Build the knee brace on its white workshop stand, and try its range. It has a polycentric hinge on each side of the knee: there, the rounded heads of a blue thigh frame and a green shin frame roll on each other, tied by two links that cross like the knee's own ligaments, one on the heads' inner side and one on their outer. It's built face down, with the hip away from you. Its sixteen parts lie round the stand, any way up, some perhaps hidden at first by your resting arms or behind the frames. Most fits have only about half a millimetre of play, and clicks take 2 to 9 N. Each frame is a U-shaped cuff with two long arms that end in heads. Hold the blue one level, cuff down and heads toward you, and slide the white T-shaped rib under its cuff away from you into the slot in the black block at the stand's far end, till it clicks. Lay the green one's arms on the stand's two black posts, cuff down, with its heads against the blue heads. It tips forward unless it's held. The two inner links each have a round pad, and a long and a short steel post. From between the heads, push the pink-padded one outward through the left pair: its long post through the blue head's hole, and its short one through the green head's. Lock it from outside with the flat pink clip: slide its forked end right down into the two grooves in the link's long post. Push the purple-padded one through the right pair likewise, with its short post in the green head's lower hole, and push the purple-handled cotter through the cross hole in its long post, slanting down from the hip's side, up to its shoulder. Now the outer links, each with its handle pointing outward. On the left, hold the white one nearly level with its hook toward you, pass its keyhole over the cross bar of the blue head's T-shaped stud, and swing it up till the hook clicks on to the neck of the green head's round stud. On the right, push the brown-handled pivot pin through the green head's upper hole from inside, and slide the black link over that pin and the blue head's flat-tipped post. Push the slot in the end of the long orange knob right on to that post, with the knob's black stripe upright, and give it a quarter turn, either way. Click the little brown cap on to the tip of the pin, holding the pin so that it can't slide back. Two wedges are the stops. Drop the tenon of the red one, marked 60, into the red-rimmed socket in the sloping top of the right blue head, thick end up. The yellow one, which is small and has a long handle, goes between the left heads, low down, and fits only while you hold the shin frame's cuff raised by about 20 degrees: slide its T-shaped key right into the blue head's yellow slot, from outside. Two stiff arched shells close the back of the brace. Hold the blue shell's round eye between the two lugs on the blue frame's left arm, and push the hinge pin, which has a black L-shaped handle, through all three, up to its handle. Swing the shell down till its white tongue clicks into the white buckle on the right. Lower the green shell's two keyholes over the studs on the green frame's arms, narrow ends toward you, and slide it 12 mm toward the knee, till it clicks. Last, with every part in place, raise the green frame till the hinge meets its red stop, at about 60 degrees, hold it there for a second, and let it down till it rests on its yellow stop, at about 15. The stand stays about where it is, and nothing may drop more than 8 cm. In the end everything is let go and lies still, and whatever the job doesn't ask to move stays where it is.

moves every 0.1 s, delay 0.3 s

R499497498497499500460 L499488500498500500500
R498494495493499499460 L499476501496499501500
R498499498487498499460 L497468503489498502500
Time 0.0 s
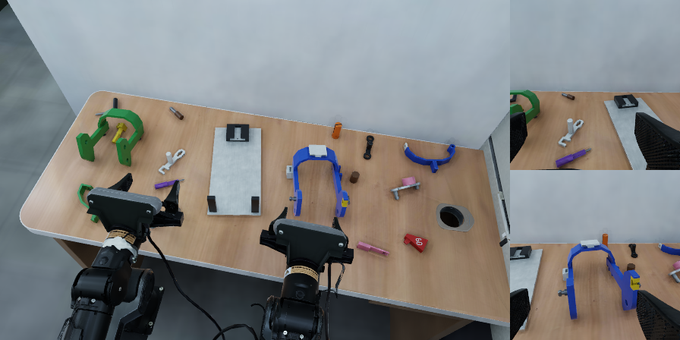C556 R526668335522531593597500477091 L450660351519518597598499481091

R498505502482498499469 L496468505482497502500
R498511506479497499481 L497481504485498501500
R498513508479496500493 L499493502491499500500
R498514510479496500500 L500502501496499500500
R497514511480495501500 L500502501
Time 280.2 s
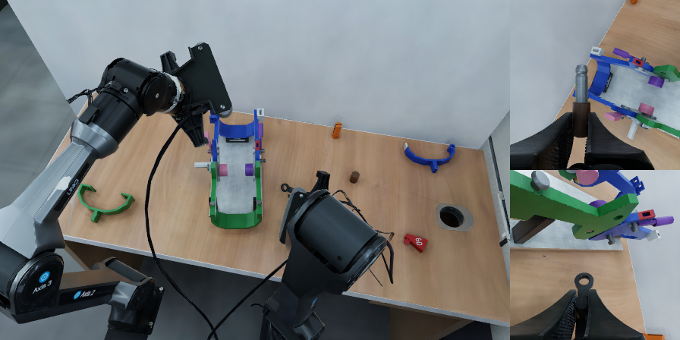C556 R520686359459547578525423559011 L475635375526577559536549421013

R491503492503496499490 L512530503499507505490
R499503497 L513533501499508505490
R501502499 L514542499499509506490
R501502499 L511531500499507505490
R501502499 L510530498499507505490
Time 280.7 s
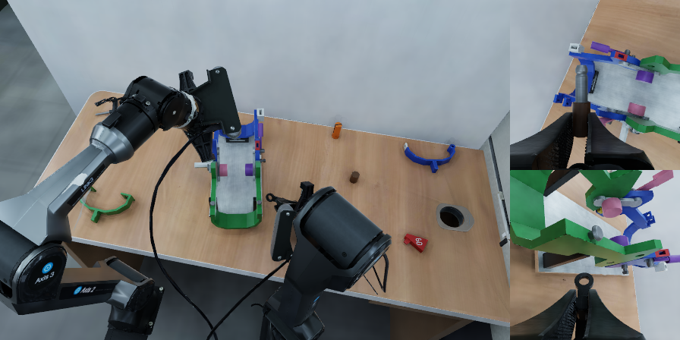C556 R512687353451543576514418556011 L479648375526580554526548416013

R501502500 L510533496499508505490
L509529497499507504490
L508528497499507504490
L508526496500507504490
L508527494499507504490
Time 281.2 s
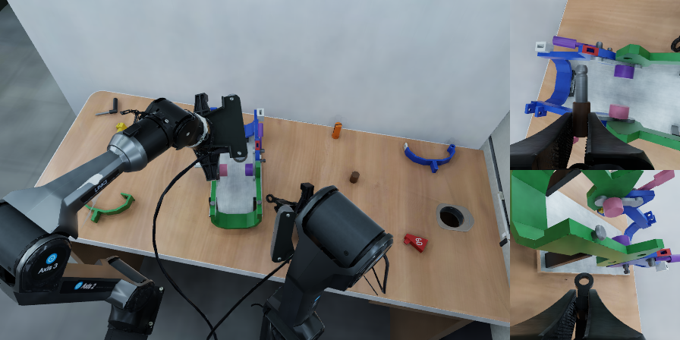C556 R512688353451543576515419556011 L482663372525584548513546412013

L507526494499507504490
L505518497500505502490
L505516501500504501490
L506514504
L505512505
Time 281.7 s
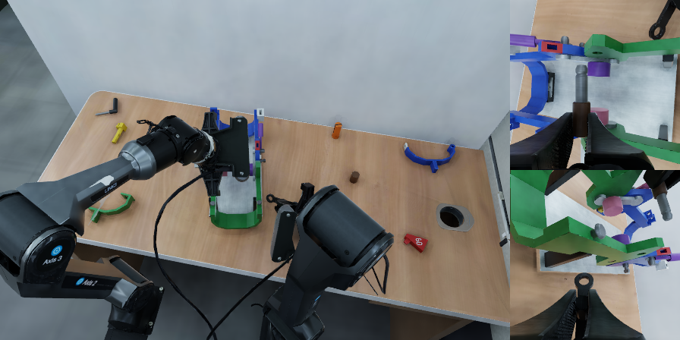C556 R512688353452543576515419556011 L484671370525586545505545411013

L504511505
L503511506
L503510505
L503510505
L503510505
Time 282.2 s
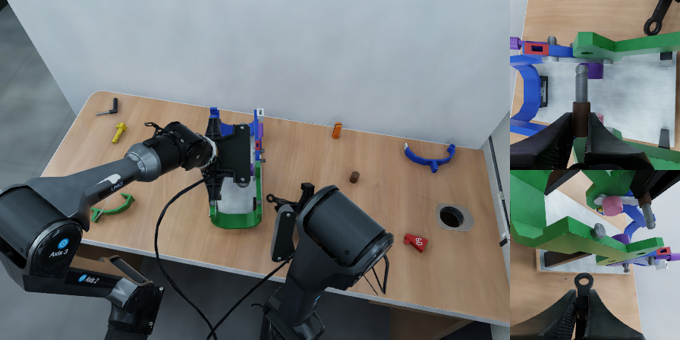C556 R512688353452543576516419556011 L485676370526586544502545411013

L503510505
L502510505
L502507504
L501505504
L501504503
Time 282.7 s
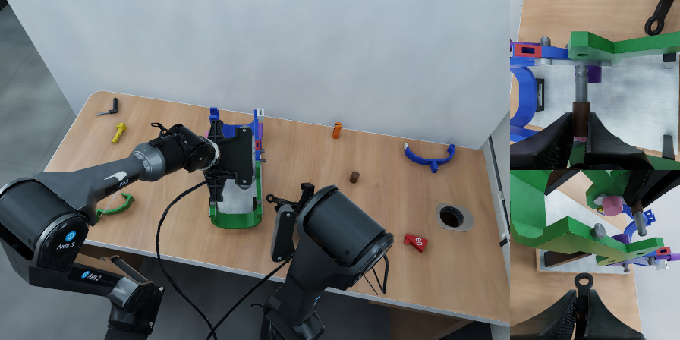C556 R512688353452543576516419556011 L486678371526586544501545411013

L501504503
L501504503
L501504503
L500503502
hold
hold
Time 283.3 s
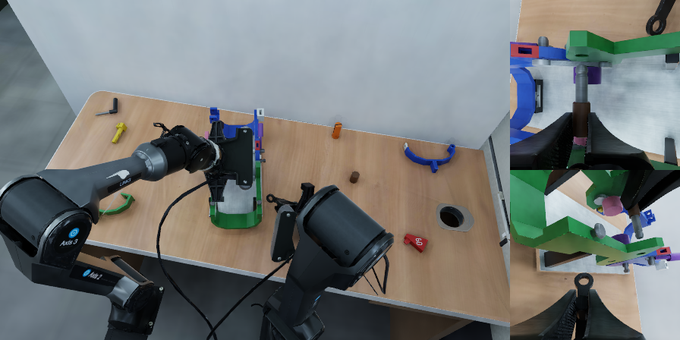C556 R512688353452543576516419556011 L486679371526586544501545411013

hold
hold
L503500499
L506500498500499501490
L505500498
L504499499
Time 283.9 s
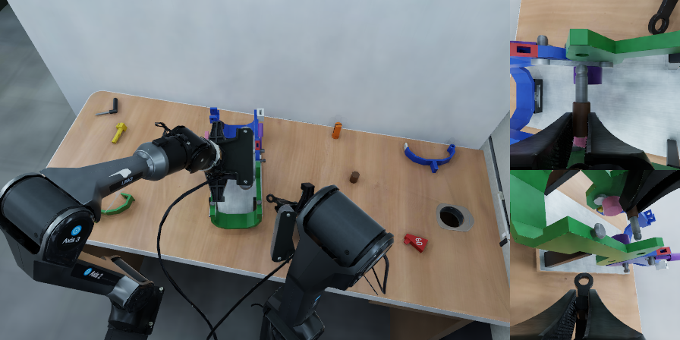C556 R512688353452543576516419556011 L486680372526586544502545411013

L503498499
L503498499
L503498499
L503498499
L502499499
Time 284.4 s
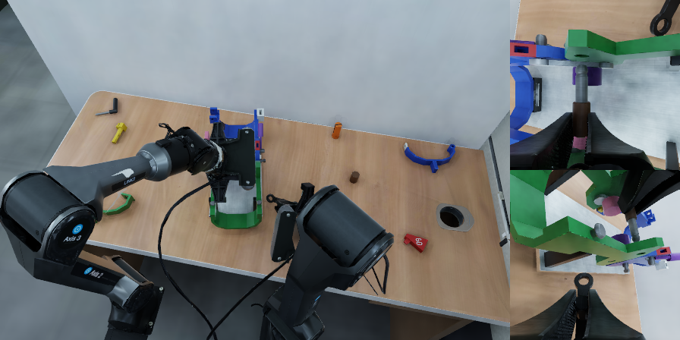C556 R512688353452543576516419556011 L486680372524586545503545411013

hold
hold
hold
hold
hold
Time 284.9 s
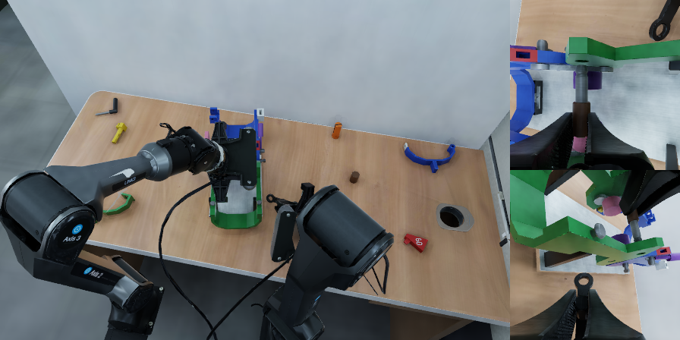C556 R512688353452543576516419556011 L487680372525586545503546411013

L502499500
L503499500
L504500500500501499490
L505500500
L504500500
L503499500
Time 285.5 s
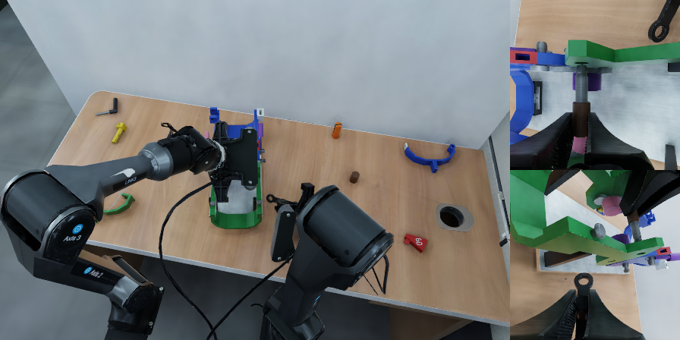C556 R512688353452543576516419556011 L488680371525586544502545411013

L502499500
hold
L502499500
L502499500
L502499500
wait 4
L501499501
L500499502
L499498502
L498498502500500501490
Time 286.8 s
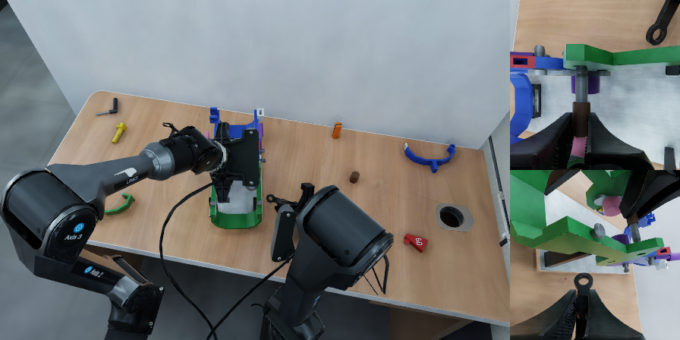C556 R512688353452543576516419556011 L489680371525586544502545411013

L498499502
L497500502
L497500502
L497500502
L497500502
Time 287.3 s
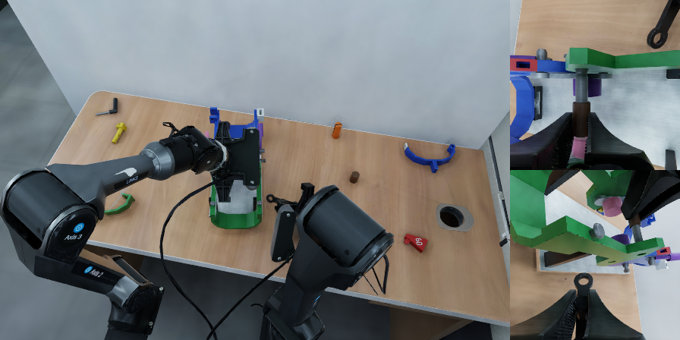C556 R512688353452543576516419556011 L489680371526586544502545411013

L498500501
hold
hold
L502500500
L505500499
L505500499
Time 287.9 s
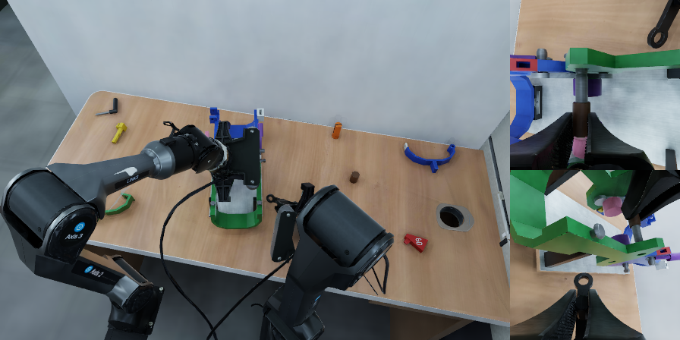C556 R512688353452543576516419556011 L489680372525586544501545411013

L506500499
L508500499
L507500499
L505500499
L503500499
L502500499
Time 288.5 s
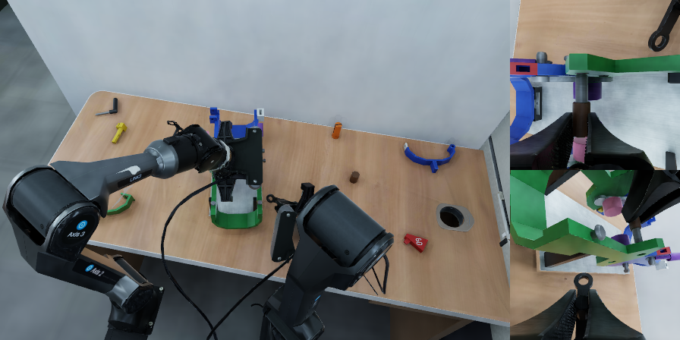C556 R512688353452543576516419556011 L490680372524586544502545411013

hold
hold
hold
L503500500
L506501500
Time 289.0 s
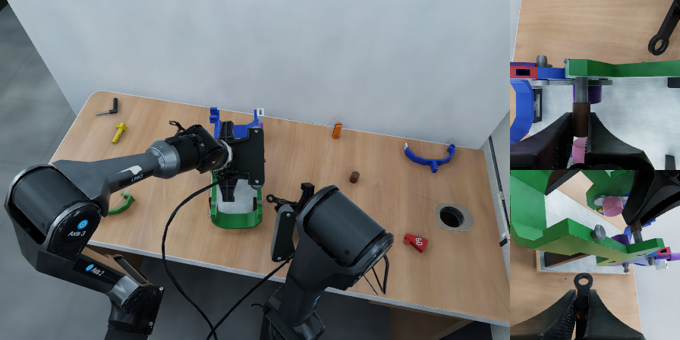C556 R512688353452543576516419556011 L491680372524586544502545411013

L505501500
L503501500
hold
hold
hold
L503500500
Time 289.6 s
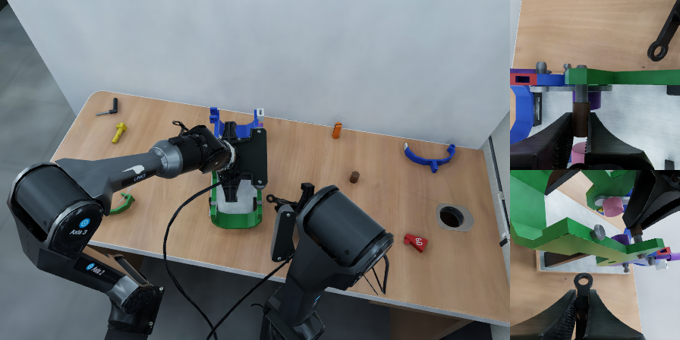C556 R512688353452543576516419556011 L492680371525586544502545411013

L506500500
L505500500
L503500500
hold
hold
hold
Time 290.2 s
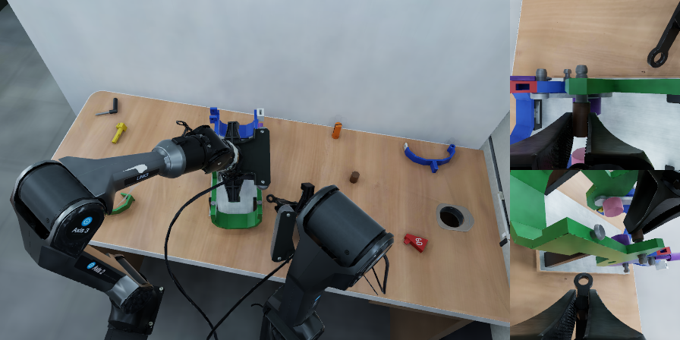C556 R512688353452543576516419556011 L494680371525586544502545411013

hold
L502500500
L505501500
L507501500
L504501500
hold
